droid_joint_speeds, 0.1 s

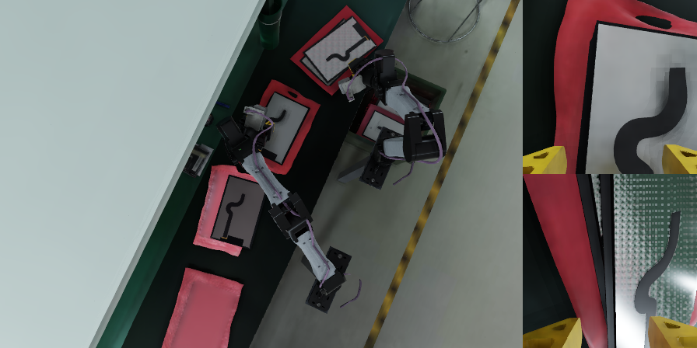R joints -56 79 29 -3 -18 -112, 217 -461 46, 58 -30 -76, 67 -36 65, 34. L joints -31 147 124 -42 45 42, 429 -164 52, -11 -76 -64, -98 -3 20, 49. Camera 291 136 1486, 4 -9 -99, -91 -42 0

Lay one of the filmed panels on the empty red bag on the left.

[0.83, -0.31, 0.38, -0.70, 0.23, 0.20, 0.64, 0.00, 0.00, 0.00, 0.00, 0.00, 0.00, 0.47]
